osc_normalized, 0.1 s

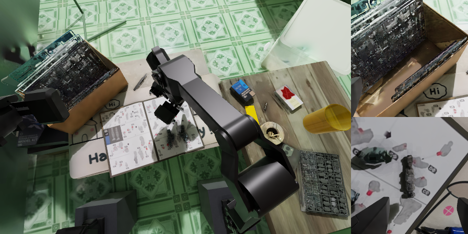R 388 -103 63, 14 -14 -98, 70 -69 20, 49. L 352 230 280, 75 2 -66, 2 -100 0, 86. Camera 177 -56 584, 29 -4 -96, -13 -99 0

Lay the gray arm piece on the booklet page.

[0.000, -0.002, -0.014, -0.003, -0.004, -0.002, -1.00, 0.000, 0.000, 0.000, 0.000, 0.000, 0.000, -1.00]
